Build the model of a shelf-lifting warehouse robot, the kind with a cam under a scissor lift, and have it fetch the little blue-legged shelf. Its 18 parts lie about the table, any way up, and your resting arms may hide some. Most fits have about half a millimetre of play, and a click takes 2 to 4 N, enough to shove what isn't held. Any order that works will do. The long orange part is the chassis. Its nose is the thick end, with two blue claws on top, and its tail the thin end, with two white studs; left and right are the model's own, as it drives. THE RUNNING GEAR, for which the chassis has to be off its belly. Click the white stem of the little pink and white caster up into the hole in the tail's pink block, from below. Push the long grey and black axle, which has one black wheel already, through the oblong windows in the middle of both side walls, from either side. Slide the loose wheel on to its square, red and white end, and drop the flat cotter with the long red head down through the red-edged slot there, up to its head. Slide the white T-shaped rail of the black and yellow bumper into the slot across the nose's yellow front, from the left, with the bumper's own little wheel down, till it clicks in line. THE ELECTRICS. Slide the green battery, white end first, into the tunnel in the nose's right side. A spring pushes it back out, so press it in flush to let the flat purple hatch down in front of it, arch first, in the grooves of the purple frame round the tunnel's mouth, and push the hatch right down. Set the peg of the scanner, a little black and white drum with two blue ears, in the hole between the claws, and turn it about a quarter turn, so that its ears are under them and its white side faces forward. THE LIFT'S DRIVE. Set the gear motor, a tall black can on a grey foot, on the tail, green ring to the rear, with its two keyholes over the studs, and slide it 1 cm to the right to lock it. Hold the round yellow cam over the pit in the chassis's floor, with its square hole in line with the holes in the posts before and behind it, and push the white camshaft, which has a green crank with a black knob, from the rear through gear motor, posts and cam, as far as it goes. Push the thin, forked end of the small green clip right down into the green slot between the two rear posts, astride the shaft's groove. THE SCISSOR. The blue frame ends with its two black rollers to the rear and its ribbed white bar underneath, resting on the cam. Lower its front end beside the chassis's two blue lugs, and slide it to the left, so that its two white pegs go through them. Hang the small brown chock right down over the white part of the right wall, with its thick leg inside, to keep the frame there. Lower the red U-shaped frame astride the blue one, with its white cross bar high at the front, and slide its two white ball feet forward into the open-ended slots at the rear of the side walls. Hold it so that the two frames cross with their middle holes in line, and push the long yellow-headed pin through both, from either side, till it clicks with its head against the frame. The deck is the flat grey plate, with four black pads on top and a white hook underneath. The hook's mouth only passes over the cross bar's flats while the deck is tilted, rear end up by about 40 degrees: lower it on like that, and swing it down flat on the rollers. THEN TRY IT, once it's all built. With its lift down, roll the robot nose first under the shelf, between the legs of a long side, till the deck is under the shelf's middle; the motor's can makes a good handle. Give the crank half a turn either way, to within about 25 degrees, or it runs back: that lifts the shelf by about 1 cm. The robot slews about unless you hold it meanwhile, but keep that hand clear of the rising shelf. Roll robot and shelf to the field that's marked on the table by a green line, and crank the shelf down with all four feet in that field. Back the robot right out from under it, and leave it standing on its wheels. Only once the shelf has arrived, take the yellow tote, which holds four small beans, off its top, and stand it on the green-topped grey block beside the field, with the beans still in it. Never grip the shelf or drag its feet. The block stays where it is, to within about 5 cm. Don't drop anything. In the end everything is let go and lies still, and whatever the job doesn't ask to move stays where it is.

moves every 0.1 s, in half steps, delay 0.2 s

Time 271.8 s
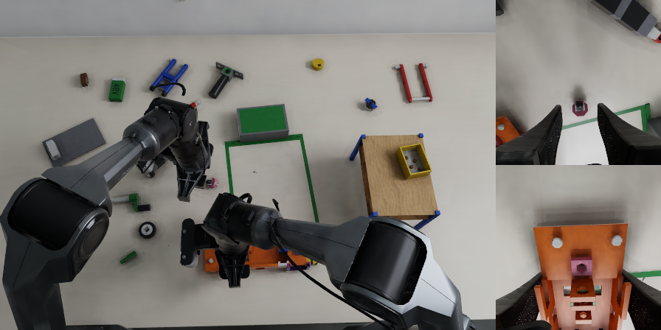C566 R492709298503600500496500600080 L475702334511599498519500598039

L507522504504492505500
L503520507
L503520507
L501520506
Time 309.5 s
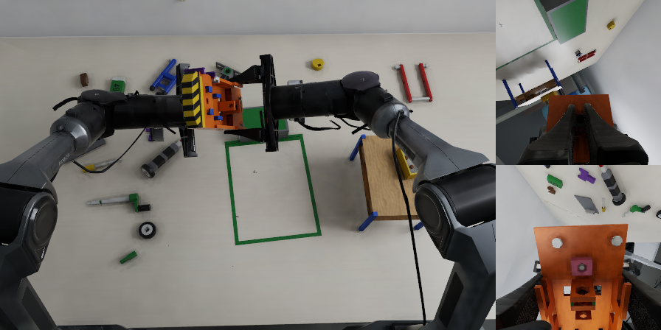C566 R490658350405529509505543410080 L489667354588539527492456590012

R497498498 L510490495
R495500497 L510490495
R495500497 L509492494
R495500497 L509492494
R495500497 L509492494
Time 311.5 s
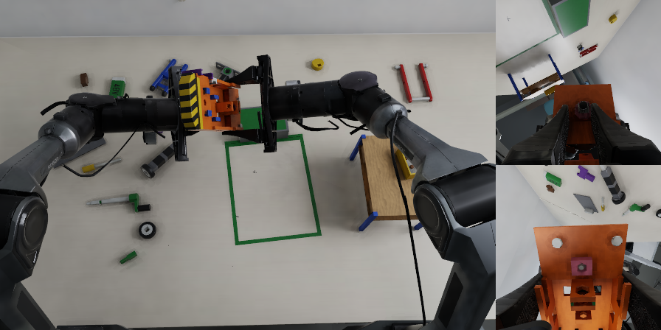C566 R489658350405529508506544410080 L485664350590536525493456589026

L440560484504494540500
L426566483507492546500
L417568482509492550500
L434552492509492539500
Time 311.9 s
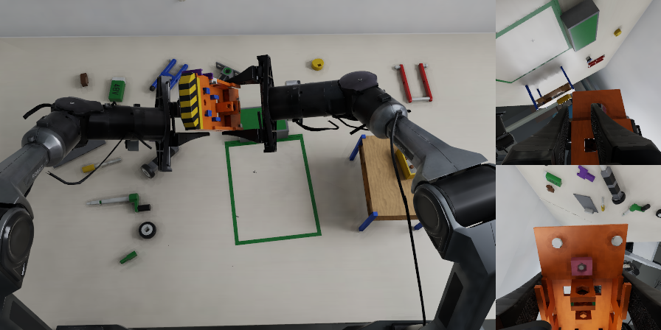C566 R489658350405529508506544410080 L479668345584548524501453588026

L431548493511494540506
L424550490511494542506
L435540495509494534500
L428542495512496538500
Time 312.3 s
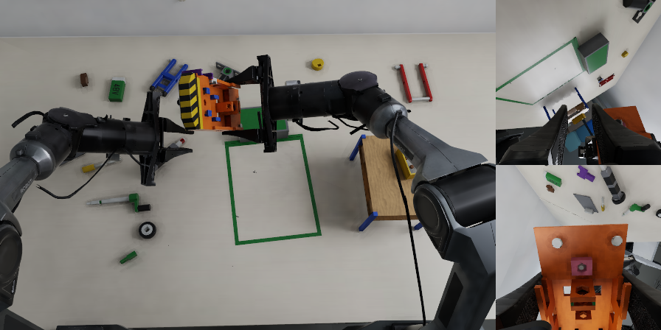C566 R489658350405529508506544410080 L470675341573563527511451586030

L420546495514496542500
L430538499511496535500
L423542502512498538508
L416544502512498541508
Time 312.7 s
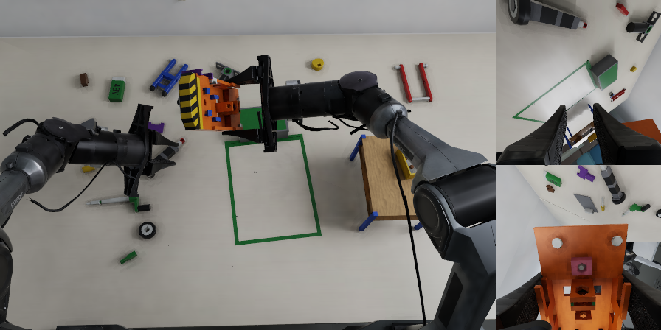C566 R489658350405529508506544410080 L461681338561573529520449584031

L430536503511498535500
L421538505514500539500
L414538506514502542500
L400542506517504548506
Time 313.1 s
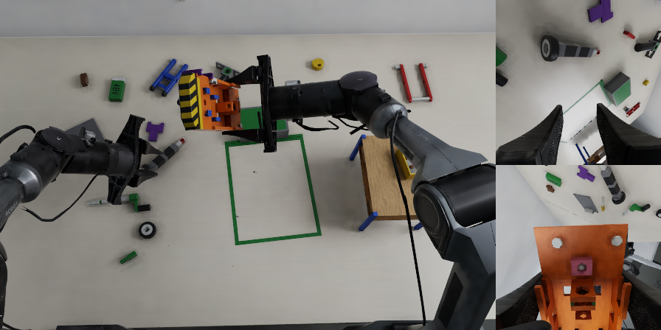C566 R489658350405529508506544410080 L453686336549581531531450581039

L395542510518506551506
L396538513520510552507
L399532515520512552500
L403524515521514550505
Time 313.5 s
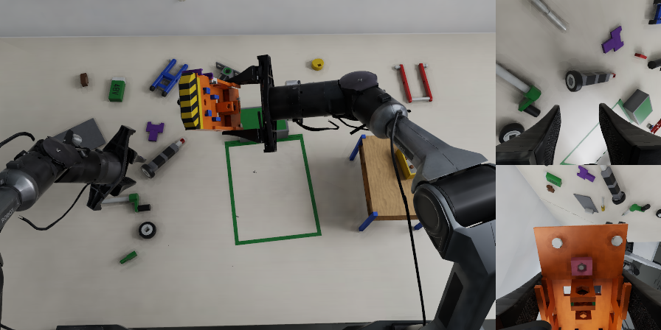C566 R489658350405529508506544410080 L441692334532588534546454576045

L407518518522516549500
L411512518523518547505
L417508519523520547500
L425502522524522545506
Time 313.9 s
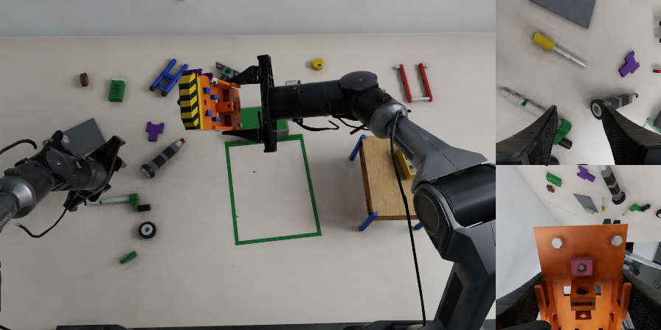C566 R489658350405529508506544410080 L429697335514591539563461567051

L431498523525524544500
L439494526525526539505
L446490526525530539500
L457486528526532537500
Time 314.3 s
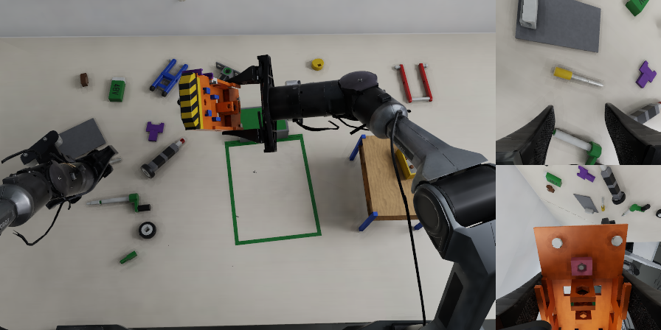C566 R489658350405529508506544410080 L419699335501589546579471554058

L464484527526534535500
L473482528527536533500
L480482525526536530500
L492480524526538526500
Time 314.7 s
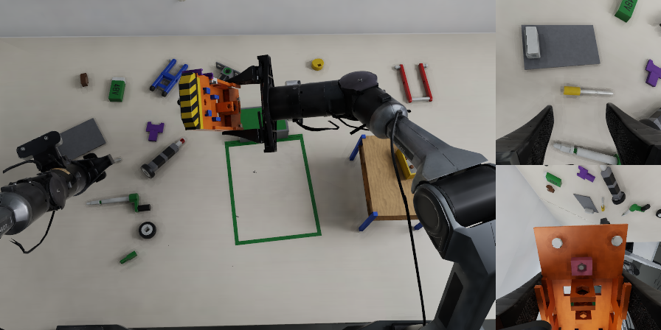C566 R489658350405529508506544410080 L414698337494584555591483536060

L504480524527540521500
L515482521524542517500
L523484519524544515500
L533488516523544512500
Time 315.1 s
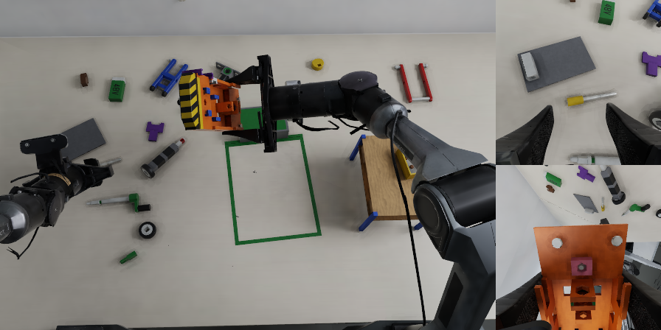C566 R489658350405529508506544410080 L413697339495577563599494514060

L539492513521546511500
L548500511519548507500
L552508507516548505500
L560516502514550500500
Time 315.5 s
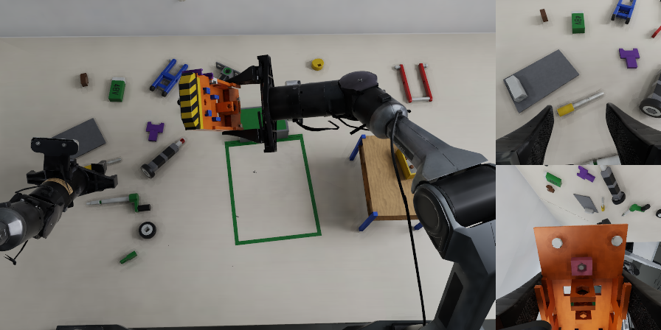C566 R489658350405529508506544410080 L417696340505571570600502491060

L564520500511550497500
L567522494510550492500
L566522489508548491500
L553514490506536490500
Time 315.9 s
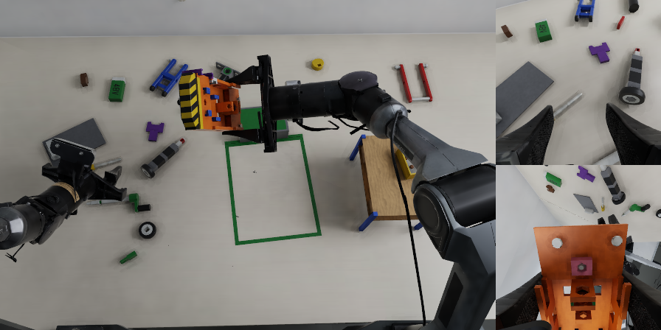C566 R489658350405529508506544410080 L426698340522568570594505466060

L546510491507530488500
L539508491506524487500
L536506492506522487500
L531504491505520489500
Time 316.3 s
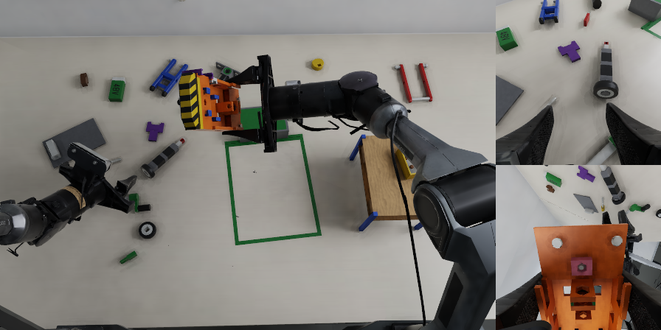C566 R489658350405529508506544410080 L433702337537566566585504448060

L525502494504514490500
L522500495504512490500
L522500495503512488500
L526500492503514488500
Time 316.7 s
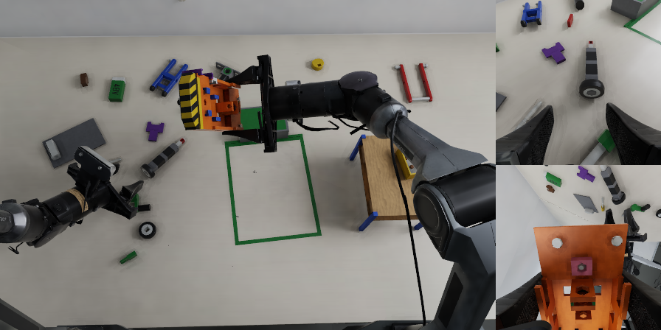C566 R489658350405529508506544410080 L436703336543565563581503441060

L526500492503514488500
L521498497503512488500
L514496500502508489500
L511496502504504490500
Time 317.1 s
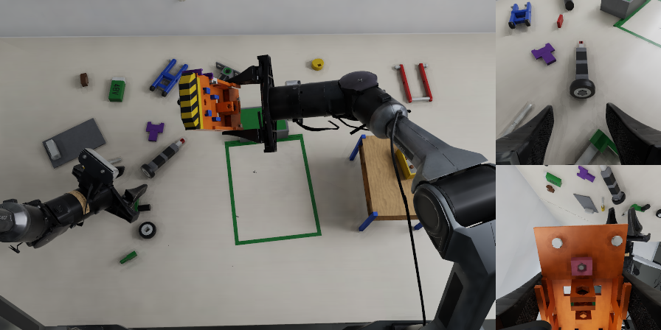C566 R489658350405529508506544410080 L439704334548564560577501436060

L509494505504502490500
L509494505504502490500
L509494505504500490500
L506494506503500492500
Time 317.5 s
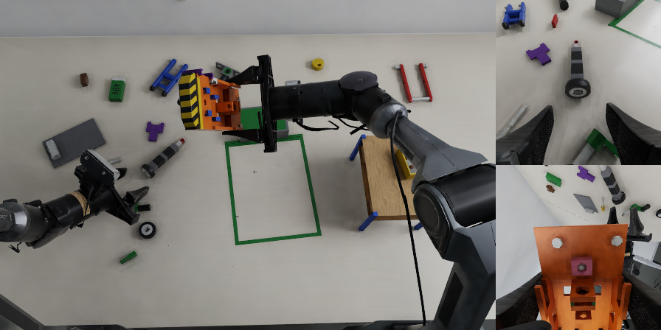C566 R489658350405529508506544410080 L440704334550564559576501435060

L502496504
hold
hold
hold
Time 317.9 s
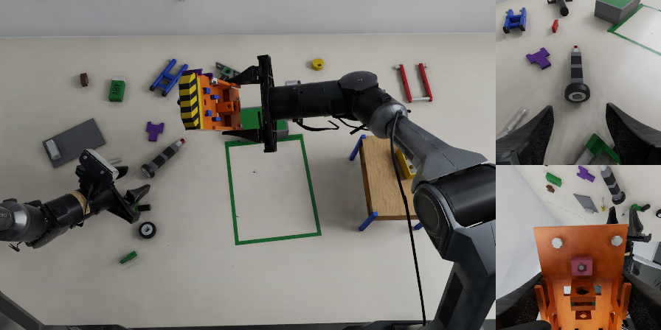C566 R489658350405529508506544410080 L440703334552561560576499435060

hold
L508508510500500500495
L513516517501500498495
L514516518
L514512518
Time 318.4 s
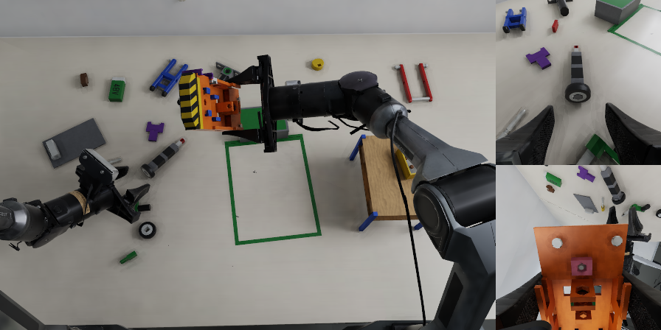C566 R489658350405529508506544410080 L441704335552561559576498435057

L513510517
L511510516
L509510515
L509508512
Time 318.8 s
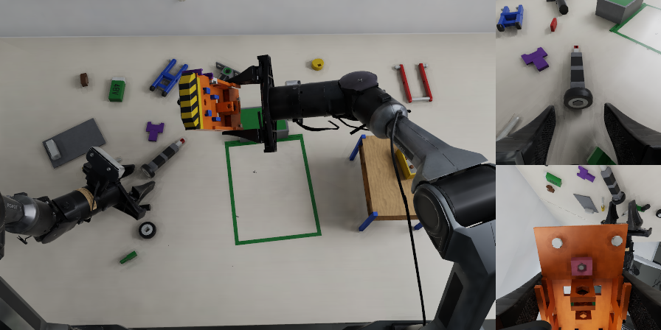C566 R489658350405529508506544410080 L443707337553561559576498435056

L509506512
L510506511
L508504510
L506502506
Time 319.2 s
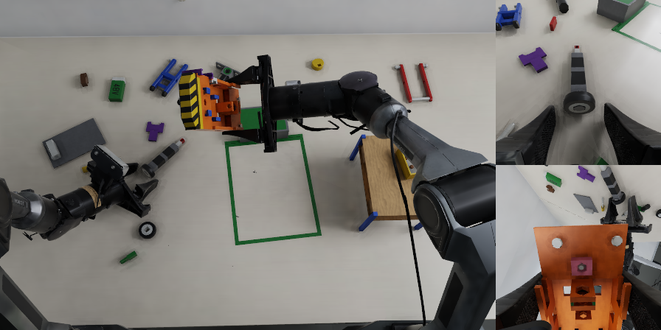C566 R489658350405529508506544410080 L444708339553561559576498435056

L502500504502500501460
L502498504502500501460
L502498504502500501460
L502498504502500501467
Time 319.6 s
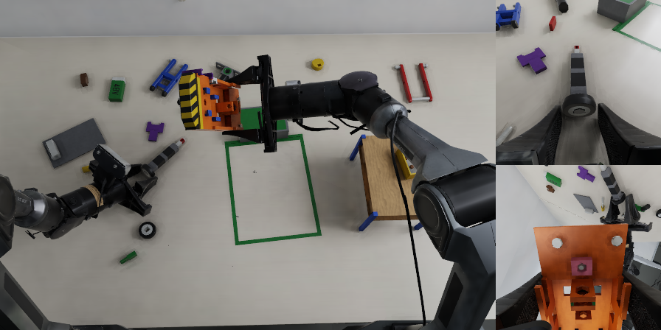C566 R489658350405529508506544410080 L444709340553561559576498435038

L501498503502500501467
L501500503502500501467
L500500500
hold
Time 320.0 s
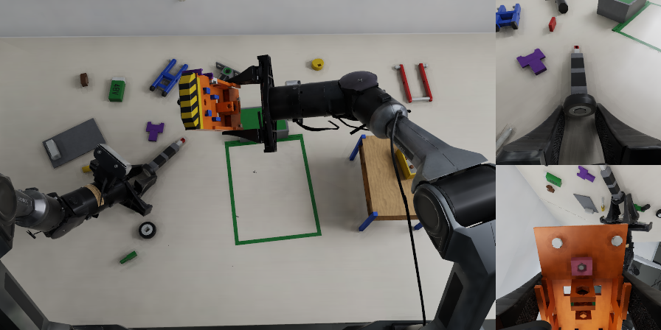C566 R489658350405529508506544410080 L445709340553560560576498435035

hold
hold
R499508494506496494490
R495518490509492489490
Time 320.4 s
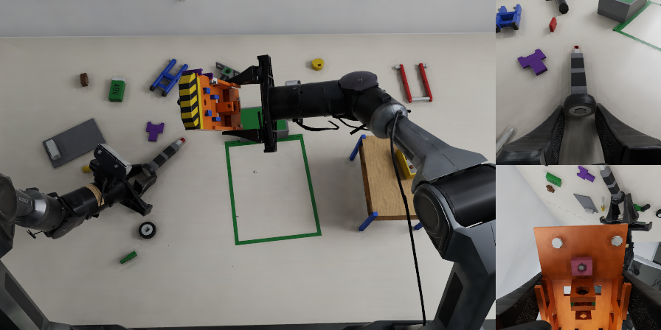C566 R489658350405529508506544410080 L445709340553560560576499435035

R494530482514484481490
R495540478520480475490
R494548475525476471490
R496554476529474468490
R498556480530472467490
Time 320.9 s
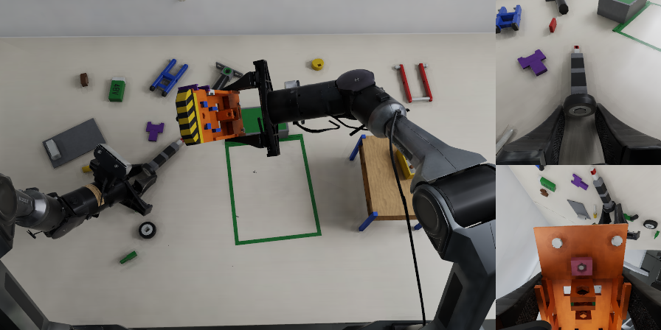C566 R489662347407537504516548414080 L445709340553560560576499434035

R502556482532472468490
R506554487532472468490
R507554488532472468490
R509552494532472468490
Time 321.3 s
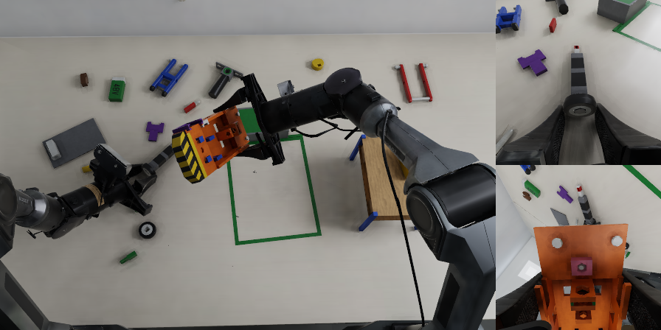C566 R489669343415552496537556425080 L445709340553560560576499434035

R512550496531472470490
R514548500531472470490
R515546502532472471490
R517544506533472469490
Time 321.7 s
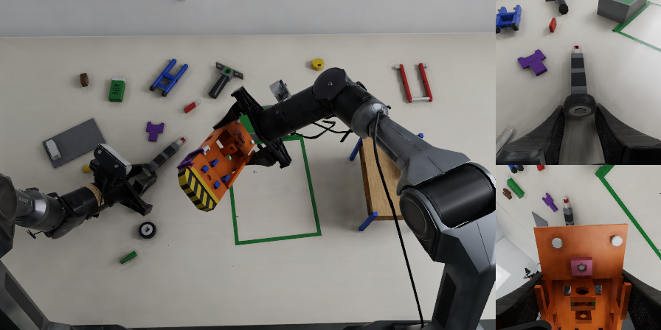C566 R491677341425565493556558441080 L445709340553560560576499434035

R518542509533472469490
R519540514532472471490
R520538517532470471490
R521534520534470472490
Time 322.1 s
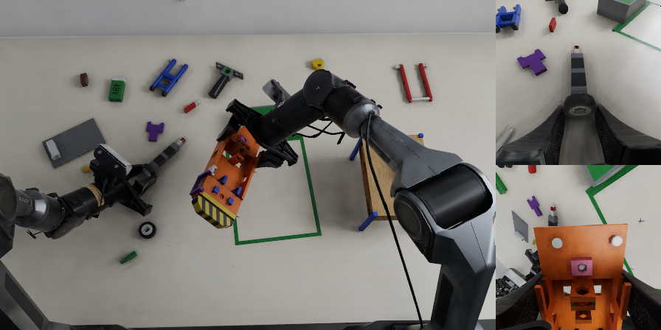C566 R494682341437577493573556460080 L445709340553560560576499434035

R521532523535470470490
R522528525535470470490
R522526530535470470490
R522522533534468472490
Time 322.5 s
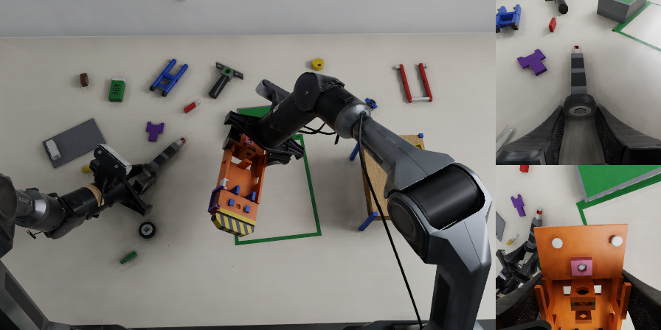C566 R498687342450586495585548481080 L445709340553560560576499434035

R521520534534468472490
R519516538534468472490
R518512539535468470490
R519508542537468471490
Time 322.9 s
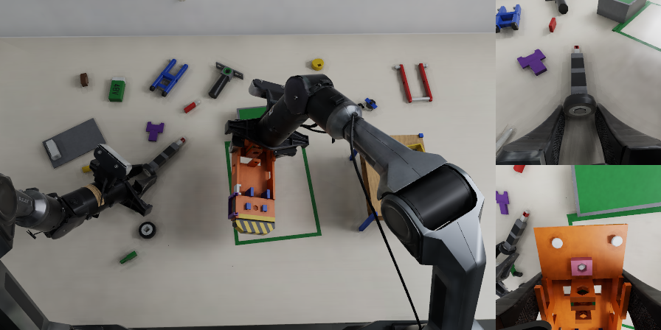C566 R501690345463593501593537502080 L445709340553560560576499435035

R518504544537466471490
R515502544534468472490
R512498545532470475490
R508496540528474477490 L499492502
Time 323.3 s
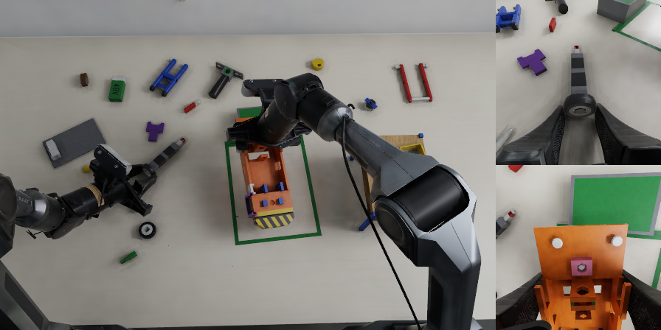C566 R505691349476596511595521522080 L445709340553560560576499435035

R506496536526476481490 L499486502
R501496529519484488490 L510470487502504501490
R498498522514488492490 L523456474504508500490
R496498518512492496490 L537454452506514501490
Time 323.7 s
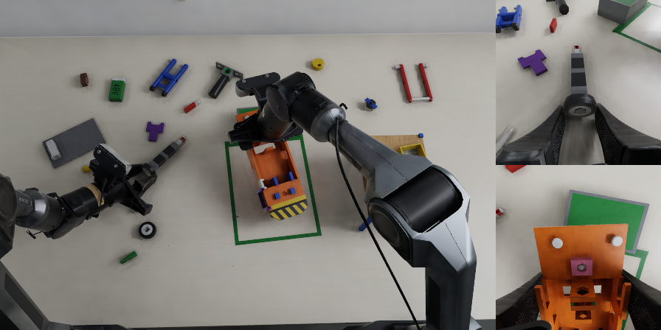C566 R507691353484597518593509534080 L445708340553560560576499435035

R495498516509494496490 L544456440506518501490
R495498516509494496490 L550456434509520501490
R495498516508494498490 L537464455509516501490
R497498512508494498490 L537466452509516501490
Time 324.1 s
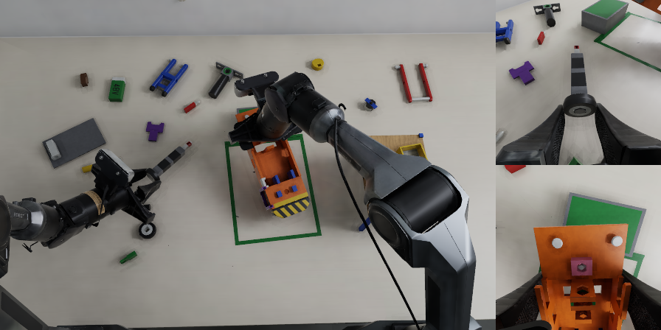C566 R507691353485597520593507536080 L450701333556558559572500431035

R497498508506496499490 L539464444510518499490
R500500504 L545462431512520500490
L535470447510518499490
L545468462514524504490
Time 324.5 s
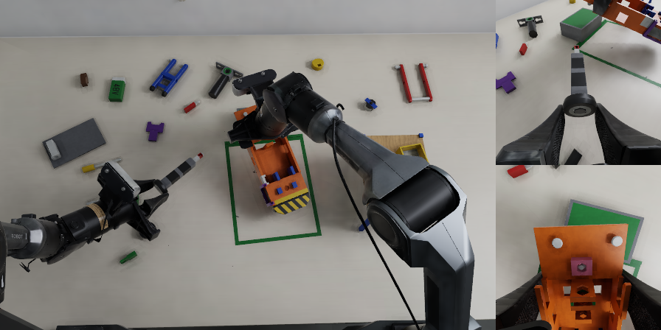C566 R506691355486596523592505539080 L455696324561556557567502426035

L555460473519532507490
L563460504523536512490
L557466533524534515490
L544474551521528515490
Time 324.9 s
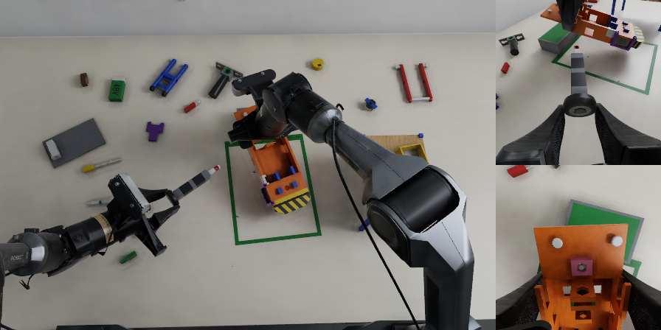C566 R506691355486596523592504539080 L463691318567552552557509418035

L537486551518520513490
L532500543512516512490
L528506538510514511490
L518506528508510510490
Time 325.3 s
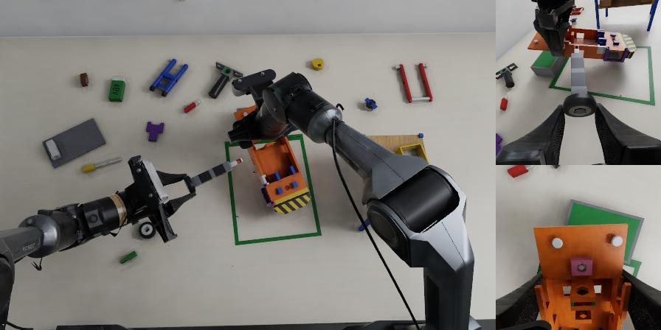C566 R506691355486596523592504539080 L471686324572550548543522412035

L508514517506506506490
L504520509504504505490
L500522507
L502516508
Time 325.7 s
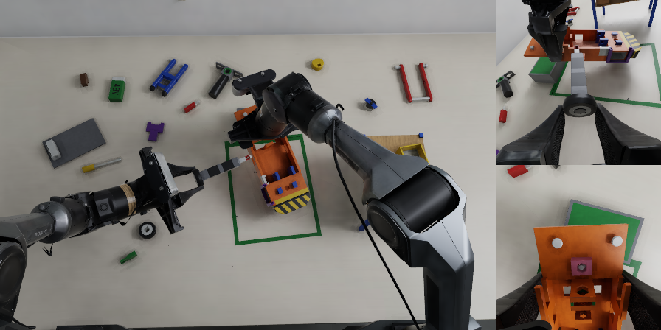C566 R506691355486596523592504539080 L474688328573551545537526411035

L503514507
L504514505
L502516504
L503510502
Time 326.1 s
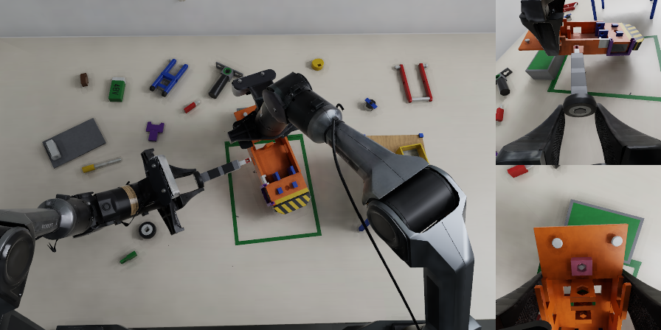C566 R506691355486596523592504539080 L474691328573552545537527411035

L502506501
hold
hold
hold
